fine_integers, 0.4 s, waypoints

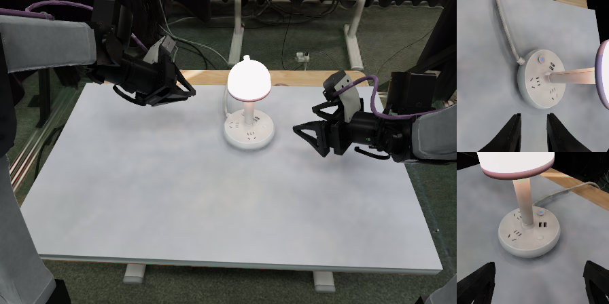R 401 -136 113, 54 76 -36, 81 -59 -4, 68. L 451 115 135, 36 -66 -66, -20 -74 64, 19. Camera -65 -13 565, 64 6 -77, 5 -100 -3
40089,-13551,11301,-19937,-9757,-13407,6841,45074,11491,13511,23473,-757,5355,1896

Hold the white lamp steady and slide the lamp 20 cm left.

42718,-10236,11083,-16627,-10810,-14263,6222,47722,7663,11894,22088,-1037,3654,427
